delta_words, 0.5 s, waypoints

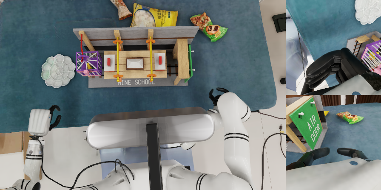R 323 1006 180, -24 47 85, 97 12 21, 16, tips 2 102 114, -13 119 145, -18 70 92, -34 75 80, -51 77 69. L -360 985 71, 47 81 35, 0 -40 92, 17, tips -2 99 115, 17 118 144, 20 69 88, 37 74 78, 53 78 69. Camera 1127, 0 99 15, 100 0 0

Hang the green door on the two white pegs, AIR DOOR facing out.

R right 0 tipaway 0 open 64t497484519i501529502 L right 0 tipaway 0 open 62t504484518i499528502
